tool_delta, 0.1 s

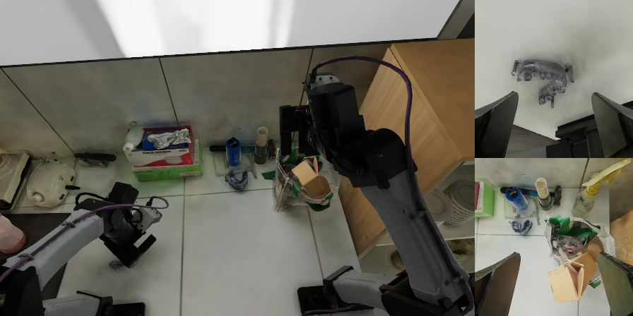R 143 523 402, -11 58 81, 99 2 12, 87. L -343 852 232, 0 100 2, 76 1 -65, 86. Camera 893, -1 83 55, 100 2 0

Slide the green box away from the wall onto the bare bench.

R501471519509507504500 L508493465498508496501
